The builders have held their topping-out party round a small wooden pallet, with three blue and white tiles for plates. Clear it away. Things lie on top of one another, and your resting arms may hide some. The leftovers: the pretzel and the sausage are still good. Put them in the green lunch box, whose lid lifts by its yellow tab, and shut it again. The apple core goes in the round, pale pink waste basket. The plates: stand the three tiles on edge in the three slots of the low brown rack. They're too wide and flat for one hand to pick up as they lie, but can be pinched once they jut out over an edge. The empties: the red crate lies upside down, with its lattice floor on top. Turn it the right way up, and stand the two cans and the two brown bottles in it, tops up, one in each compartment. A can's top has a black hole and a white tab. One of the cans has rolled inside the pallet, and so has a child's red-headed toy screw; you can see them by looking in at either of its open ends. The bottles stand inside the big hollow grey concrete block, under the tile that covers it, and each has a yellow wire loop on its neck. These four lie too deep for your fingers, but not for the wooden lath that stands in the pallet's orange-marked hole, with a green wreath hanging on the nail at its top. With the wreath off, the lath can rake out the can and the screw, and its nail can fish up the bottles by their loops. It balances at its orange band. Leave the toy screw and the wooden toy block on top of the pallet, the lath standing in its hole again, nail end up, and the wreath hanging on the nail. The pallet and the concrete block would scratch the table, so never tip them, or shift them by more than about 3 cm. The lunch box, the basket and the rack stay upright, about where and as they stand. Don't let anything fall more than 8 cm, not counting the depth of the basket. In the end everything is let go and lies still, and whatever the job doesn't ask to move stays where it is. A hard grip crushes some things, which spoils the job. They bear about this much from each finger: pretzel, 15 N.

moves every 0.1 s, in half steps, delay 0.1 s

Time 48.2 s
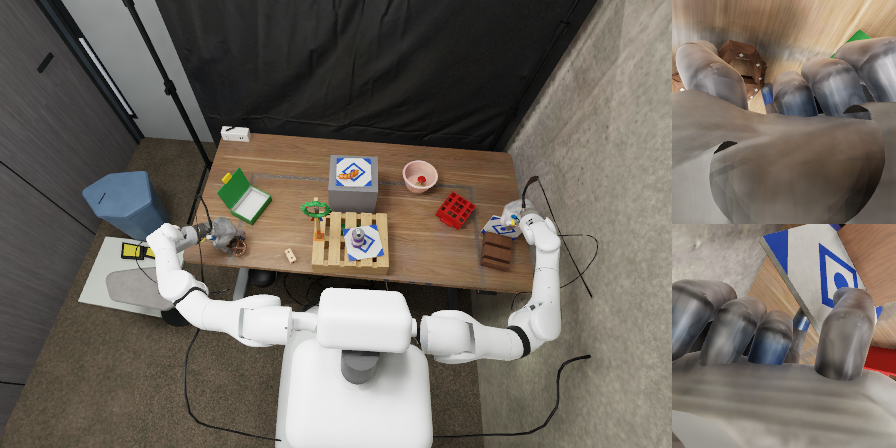C561 R674812425526596494469503405028e635744307 L394835412495600504557499582057e396743330

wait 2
R494478500 L500492500
R490454502 L500486500
R480434509506494492500 L500478502
R471432513513490485500 L500474502
R470456509509492488500 L498480504
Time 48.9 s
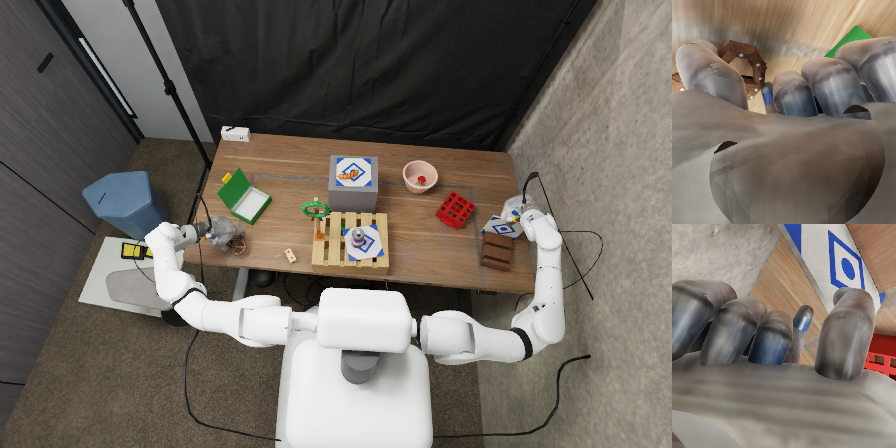C561 R669801426531595500473508404028e636743304 L394831412495600504557499582057e395742329

R458488508507482486500 L503484520502500504500
R443504513507472480500e497516478 L508484538504500506500
R426516512505466480500e495516482 L517482553508500506500
R423520514503466482500 L517486559508500506500
R454512508501480488500 L514490539e505494520
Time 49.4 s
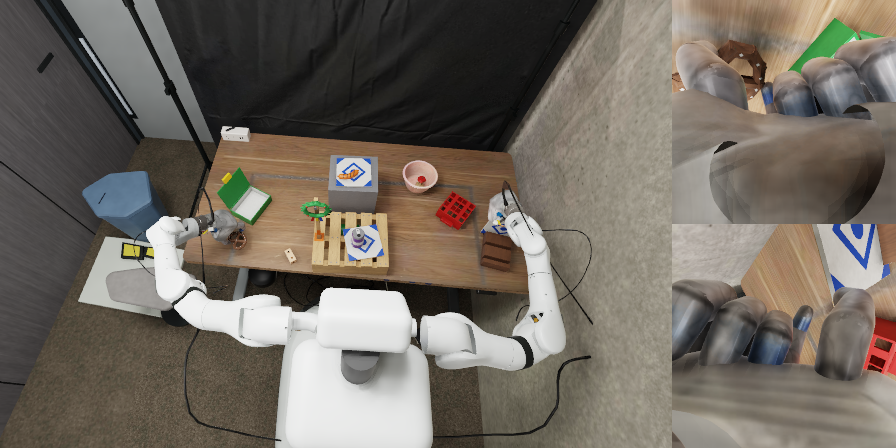C561 R655802429544589513497516401028e636744299 L396828421490599508556499583057e395741331

R452516506501478488500 L512490541504500504500
R442516511503470482500 L504492544504502510500
R452516506502478490500 L508490536506502506500
R452520504500478490500 L512486537506500508500
R444520511501470482500e496510504 L510488546507500512500
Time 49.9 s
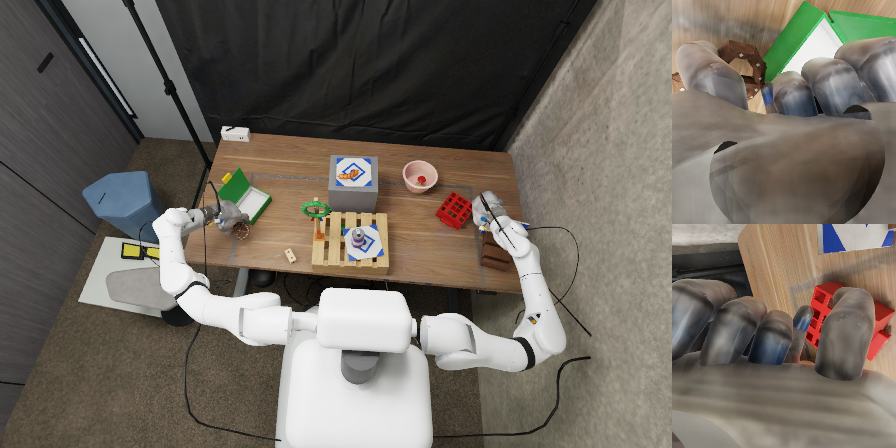C561 R644806431551582525520517403028e636745299 L397826430483598511557501582057e397741335

R433528515501464480500e494512510 L515480555511502514500
R435530517501464484500 L515476555511504514500
R445536517499464484500 L513476553511504514500
R453540516499464482500 L511478554511502516500
R463546518497464482500 L513484553511500516500
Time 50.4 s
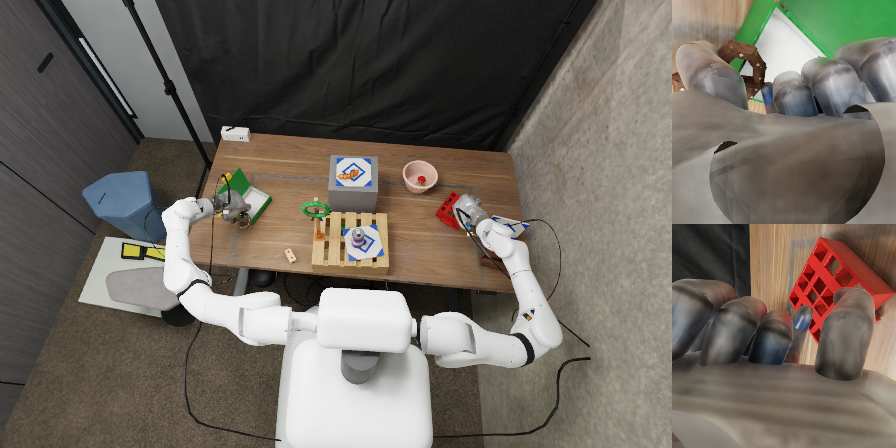C561 R630814436553573543553511416028e635746303 L398822442470593519558502582057e398741337

R467548518495464484500 L515486553511500516500
R484530511498480492500 L512490535506500508500
R486526509498484494500 L514494533506500506500
R487528513498480490500 L506498536504500510500
R483530511498480490500 L512500533504500508500
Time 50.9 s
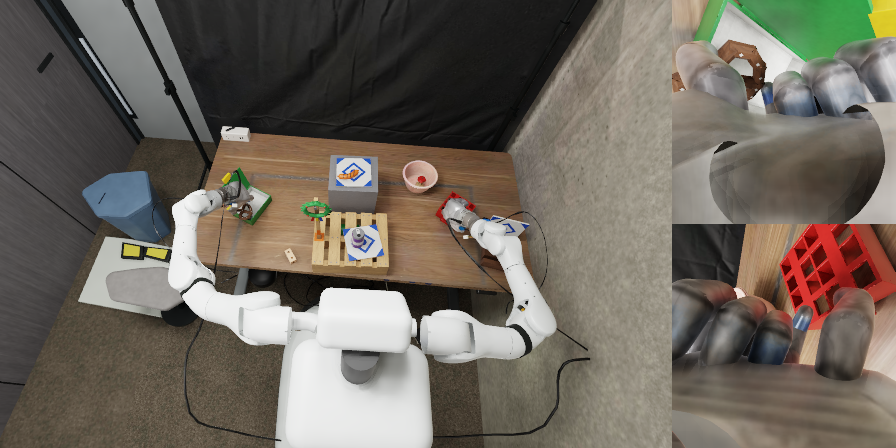C561 R625823439550569553570504429028e634747309 L400820451461589524557504582057e400742339

R488518509498488494500 L511496525
R494512506498492498500 L505498520504498504500
R496508506500494498500 L503500520504498506500
R498508504500496496500 L507502520
R496506502500494498500 L509502518502500504500
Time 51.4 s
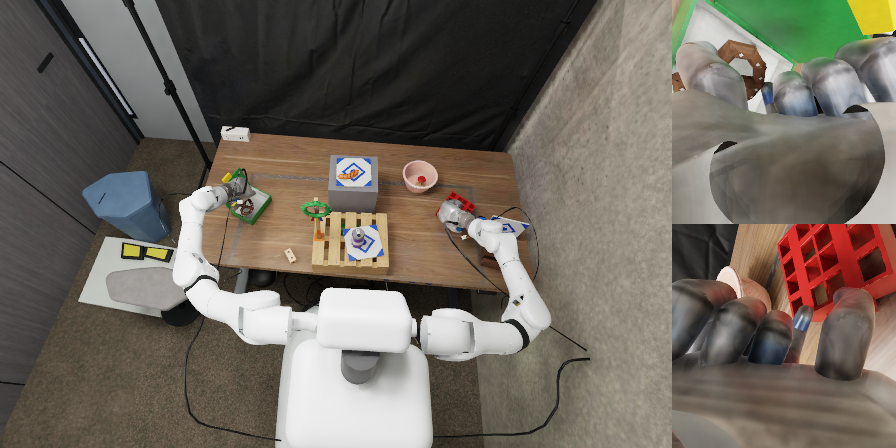C561 R623826440549568555575501433028e632748313 L400820455457587525556504583057e402743341

R498506502500494498500 L507500518
R500506504500496498500 L507500518502500504500
R498506504500496498500 L505500518504500504500
L505500512
L504500504
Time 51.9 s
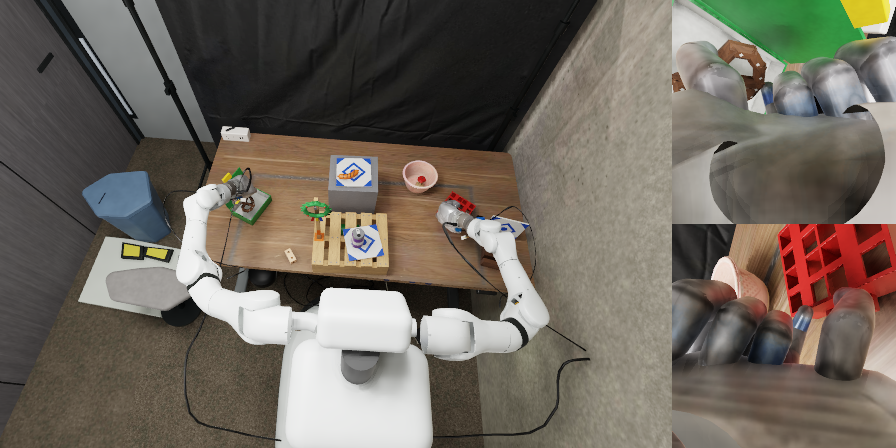C561 R622827440547567557577500437028e632749314 L401820459455585527556503583057e403744343

L504502500
hold
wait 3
L502520500
L504534500
L504538498
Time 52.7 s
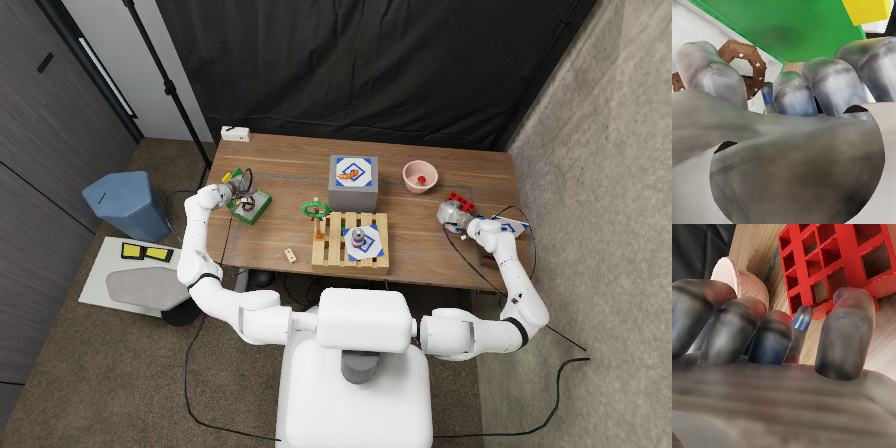C561 R622827440547567557577500437028e632749314 L401823459455585528556503583057e404745343

L502532498
L500524500
L500520500
L502516500
L502516500
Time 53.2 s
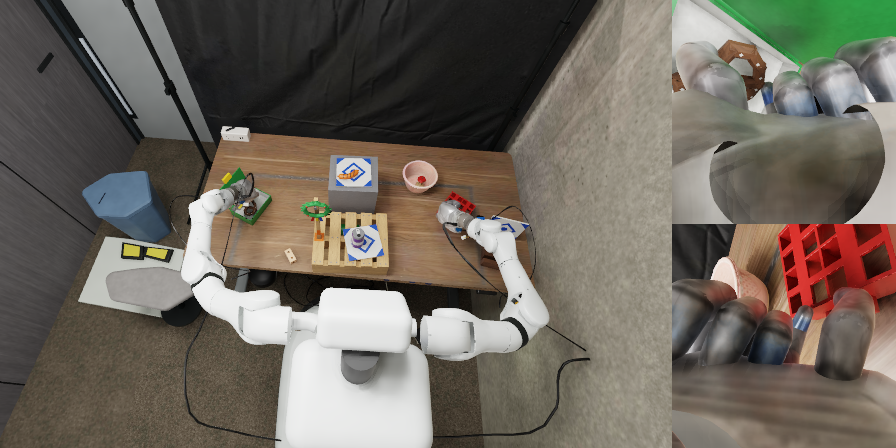C561 R622827440547567557577500437028e632749314 L401829459455585527556503583057e406747344

L500516500
L500518500
L500512502
L502504502
hold
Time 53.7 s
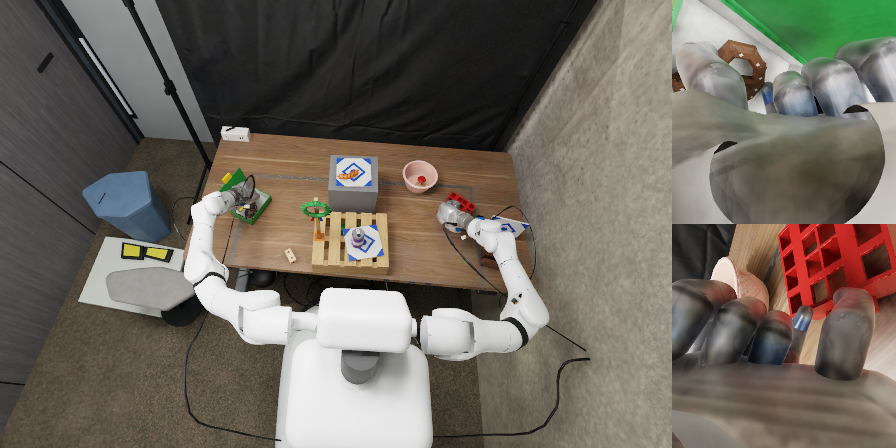C561 R622827440547567557577500437028e632749314 L401832459455585527556503583057e407747345

hold
hold
L500500500500500500515
L500500500500500500515
L500500500500500500507
hold
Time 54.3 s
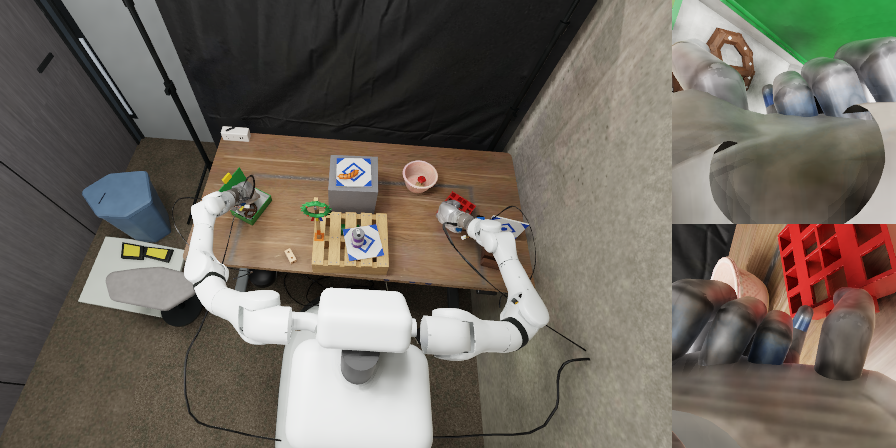C561 R622827440547567557577500437028e632749314 L401832459455585527556503583068e407747345

hold
hold
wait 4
R500500500500500500540
R500500500500500500540
R500500500500500500528
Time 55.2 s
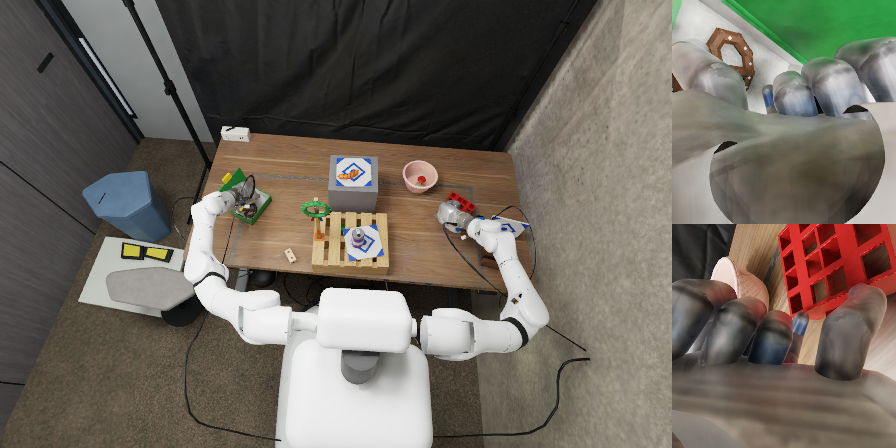C561 R622827440547567557577500437065e632749314 L401832459455585527556503583068e407747345

R500500500500500500514
R500500500500500500506
hold
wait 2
R500514500
R500530500
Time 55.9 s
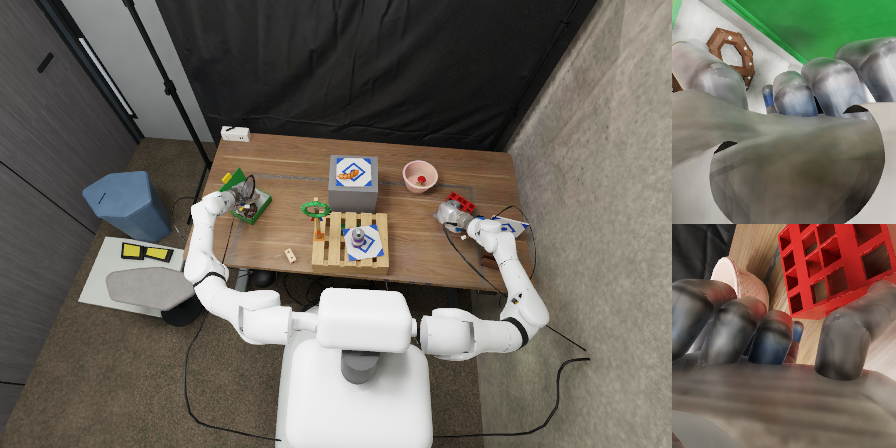C561 R622828441547567558577500437078e632749314 L401832459455585527556503583068e407747345

R500526496
R500522498
R502522500
R500526498
R500520498
